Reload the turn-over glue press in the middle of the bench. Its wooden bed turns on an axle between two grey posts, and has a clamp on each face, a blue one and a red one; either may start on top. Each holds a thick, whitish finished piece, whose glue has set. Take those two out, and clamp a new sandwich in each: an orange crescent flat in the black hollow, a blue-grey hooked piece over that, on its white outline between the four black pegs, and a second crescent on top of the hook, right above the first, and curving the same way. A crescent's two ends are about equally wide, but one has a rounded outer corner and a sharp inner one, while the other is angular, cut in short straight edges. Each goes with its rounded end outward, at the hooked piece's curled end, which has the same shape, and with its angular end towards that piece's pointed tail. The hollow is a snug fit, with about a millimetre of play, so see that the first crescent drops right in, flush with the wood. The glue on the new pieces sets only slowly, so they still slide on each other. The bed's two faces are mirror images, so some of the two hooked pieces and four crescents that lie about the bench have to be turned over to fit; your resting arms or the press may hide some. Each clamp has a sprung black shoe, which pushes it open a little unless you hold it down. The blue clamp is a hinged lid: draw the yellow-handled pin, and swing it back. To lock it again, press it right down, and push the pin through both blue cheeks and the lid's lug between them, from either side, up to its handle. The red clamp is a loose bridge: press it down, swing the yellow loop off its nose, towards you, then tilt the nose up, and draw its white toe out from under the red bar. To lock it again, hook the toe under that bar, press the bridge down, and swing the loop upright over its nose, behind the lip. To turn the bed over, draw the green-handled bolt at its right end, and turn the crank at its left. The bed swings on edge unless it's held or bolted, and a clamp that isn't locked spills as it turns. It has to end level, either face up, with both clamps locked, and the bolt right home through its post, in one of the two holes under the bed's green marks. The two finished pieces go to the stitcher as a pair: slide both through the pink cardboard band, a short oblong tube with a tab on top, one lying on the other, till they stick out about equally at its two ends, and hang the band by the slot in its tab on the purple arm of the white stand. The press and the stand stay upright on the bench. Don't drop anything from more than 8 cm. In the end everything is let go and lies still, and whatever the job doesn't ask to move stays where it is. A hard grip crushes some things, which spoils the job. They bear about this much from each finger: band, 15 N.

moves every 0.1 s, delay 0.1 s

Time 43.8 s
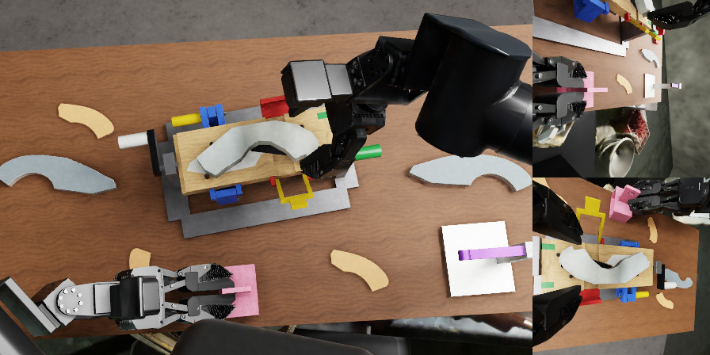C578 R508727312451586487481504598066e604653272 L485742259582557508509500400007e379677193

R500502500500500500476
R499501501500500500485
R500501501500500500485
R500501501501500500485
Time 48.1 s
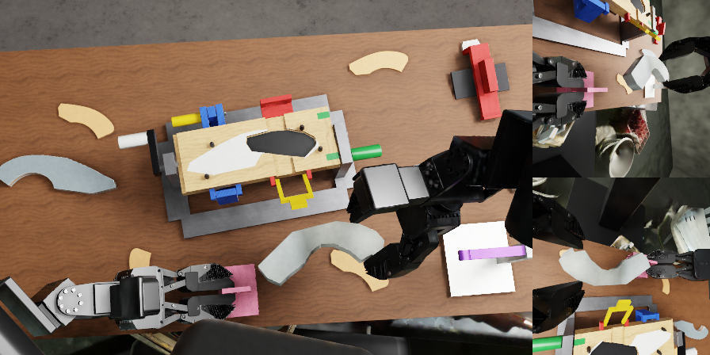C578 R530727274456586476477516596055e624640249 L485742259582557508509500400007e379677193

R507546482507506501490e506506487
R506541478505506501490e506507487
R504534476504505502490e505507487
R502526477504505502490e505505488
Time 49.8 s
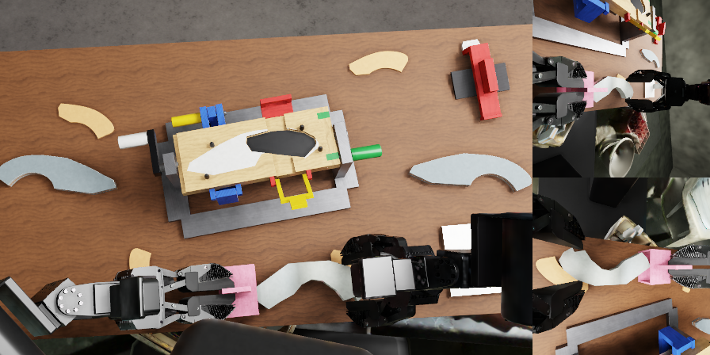C578 R527752262449586497492499600054e624644248 L485742259582557508509500400007e379677193

R487501499
R486501499
R486501499
R487501498
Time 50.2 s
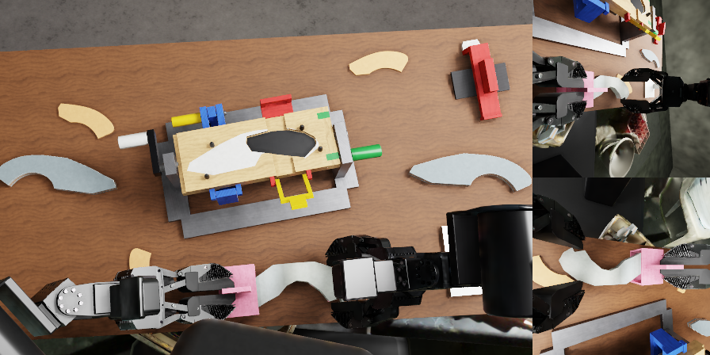C578 R521752262449586497492499600054e620645255 L485742259582557508509500400007e379677193

R487501499
R486501499
R487501499
R487501499
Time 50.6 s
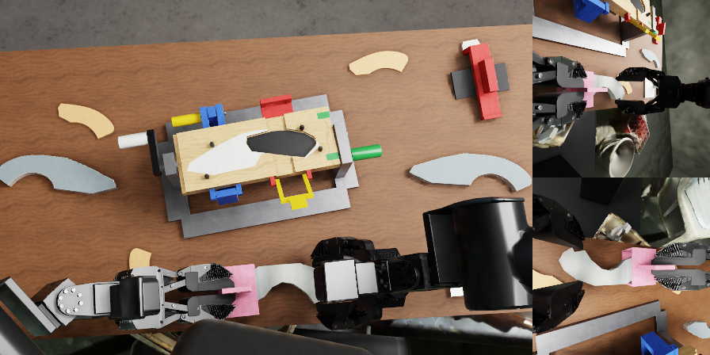C578 R516752261449586497492499600054e616646261 L485742259582557508509500400007e379677193

R488502499
R488502499
R488502499
R486502499
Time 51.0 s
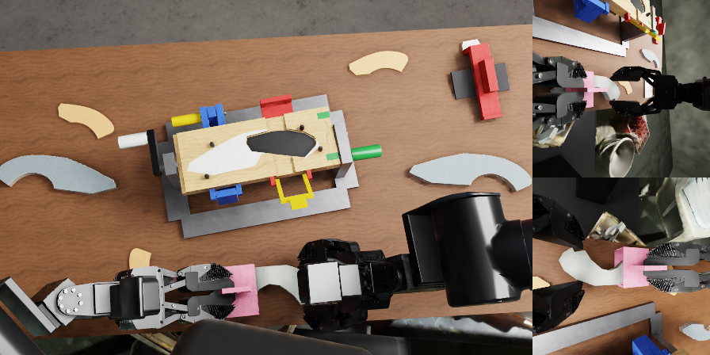C578 R511753261449586497492499600054e611648266 L485742259582557508509500400007e379677193

R486502499
R487503499
R488503499
R488503499
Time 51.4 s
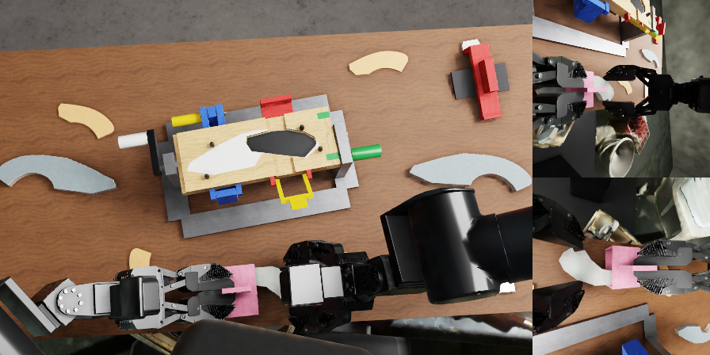C578 R505753260449586497492499600054e606650271 L485742259582557508509500400007e379677193

R488503499
R488503499
R492504499
R495505500
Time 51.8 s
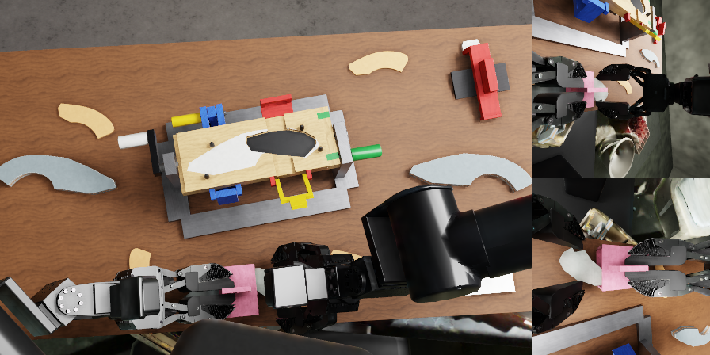C578 R501754260449586497492499600054e602652274 L485742259582557508509500400007e379677193

R497503500500500500517 L500500500500500500516
R498501500500500500517 L500500500500500500516
R499500500500500500514 L500500500500500500512
R500500500500500500507 L500499500500500500505
